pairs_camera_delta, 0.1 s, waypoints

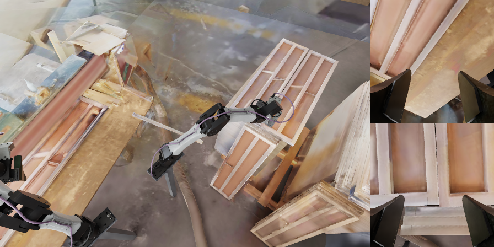R 460 -40 1191, 49 -20 85, 77 55 -32, 87. L -716 233 848, -12 24 96, 98 -11 15, 70. Camera 1060, 0 -50 -86

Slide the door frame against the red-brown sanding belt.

R: position x=+14 y=-7 z=+19 rotation rx=+0.0 ry=-0.3 rz=-0.2 | L: position x=+0 y=-1 z=+0 rotation rx=+0.0 ry=+0.1 rz=+0.2 grip=+1
